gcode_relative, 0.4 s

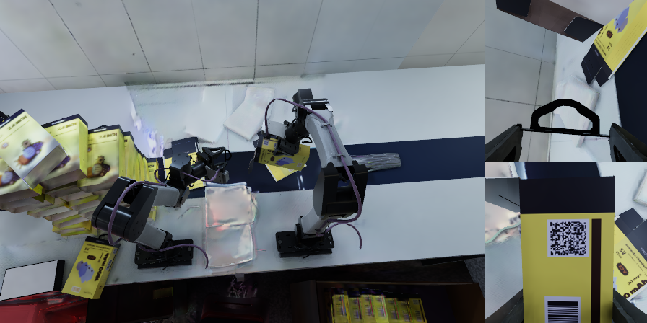R 295 -173 201, 8 42 -91, 96 -27 -3, 44. L 303 22 149, 56 -79 -23, -41 -3 -91, 61. Camera -145 -22 968, 46 -3 -89, -8 -100 -1

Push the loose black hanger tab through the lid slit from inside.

T1 G91 G1 X0.0 Y0.0 Z0.0 A0.0 B0.0 C0.0 S33.4
T2 G91 G1 X-7.3 Y-7.5 Z8.8 A2.3 B-11.9 C-3.9 S56.4
